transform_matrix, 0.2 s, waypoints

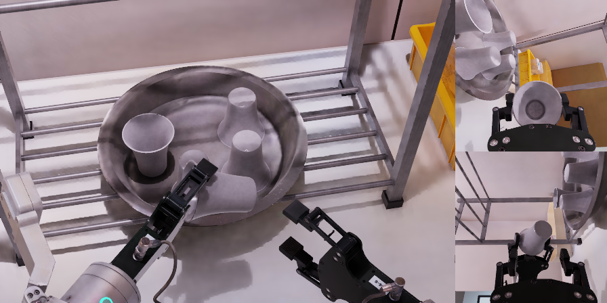R 478 -63 182, 82 57 0, 0 0 -100, 59. L 542 34 191, 76 -63 -16, -7 -32 94, 61. Camera 116 76 782, 62 -12 -78, -18 -98 0
right matrix: 0.570 -0.003 0.821 0.478 -0.821 0.004 0.570 -0.063 -0.005 -1.000 -0.001 0.182; gripper: 0.059
left matrix: 0.646 -0.068 0.760 0.542 0.706 -0.325 -0.629 0.034 0.289 0.943 -0.162 0.191; gripper: 0.061

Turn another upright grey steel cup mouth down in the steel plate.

right matrix: 0.569 -0.001 0.822 0.482 -0.822 0.004 0.569 -0.057 -0.003 -1.000 0.001 0.183; gripper: 0.058
left matrix: 0.646 -0.042 0.762 0.533 0.737 -0.226 -0.637 0.032 0.199 0.973 -0.115 0.187; gripper: 0.021
